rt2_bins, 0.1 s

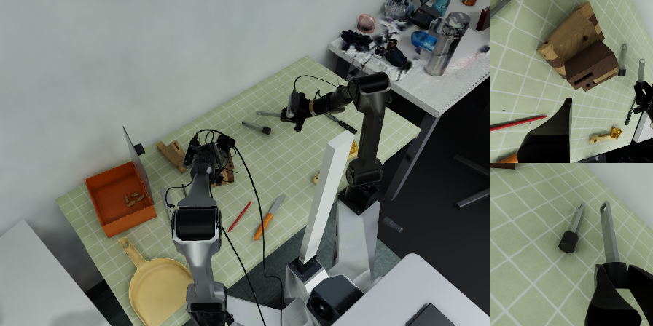R 389 -340 71, 71 29 -65, 61 -71 36, 28. L 304 6 169, 33 -50 -80, 35 -72 59, 86. Camera -321 443 1147, 47 -39 -79, -64 -77 0

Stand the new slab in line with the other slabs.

0 128 128 128 128 128 128 213 132 130 129 139 120 122 35
